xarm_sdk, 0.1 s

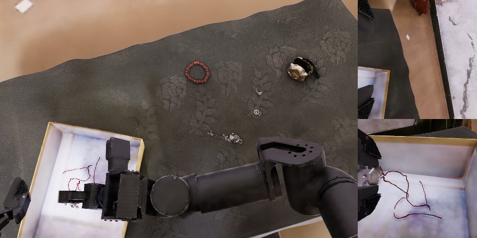R 314 238 99, 22 61 -76, -26 -72 -65, 32. L 376 334 297, 79 -21 -58, -28 -96 -4, 82. Camera 163 13 1165, 25 -7 -97, -28 -96 0
right.set_servo_cartesian([314.0, 237.8, 98.6, -139.5, -0.1, -19.9])
right.set_gripper_position(331)
left.set_servo_cartesian([376.3, 334.3, 296.9, -176.5, -54.4, -19.1])
left.set_gripper_position(850)

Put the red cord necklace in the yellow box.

right.set_servo_cartesian([317.2, 246.7, 64.6, -139.9, -0.1, -20.0])
right.set_gripper_position(138)
